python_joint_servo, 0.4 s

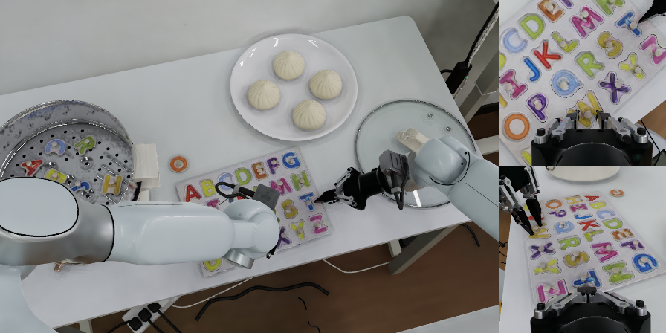R joints -30 36 -28 70 27 4 -52, 462 -220 14, 18 69 -70, 97 -24 1, 0. L joints 156 83 -82 -91 -137 21 -42, 398 -59 20, 15 -11 -98, -61 -79 -1, 25. Camera 118 33 1071, 40 -11 -91, -26 -96 0
right.servo_j([-0.527, 0.625, -0.481, 1.230, 0.464, 0.066, -0.911])
right.gripper.move(0.000)
left.servo_j([2.724, 1.457, -1.428, -1.590, -2.396, 0.372, -0.727])
left.gripper.move(0.025)

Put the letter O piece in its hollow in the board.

right.servo_j([-0.529, 0.625, -0.484, 1.230, 0.461, 0.060, -0.909])
left.servo_j([2.663, 1.396, -1.475, -1.630, -2.494, 0.346, -0.789])
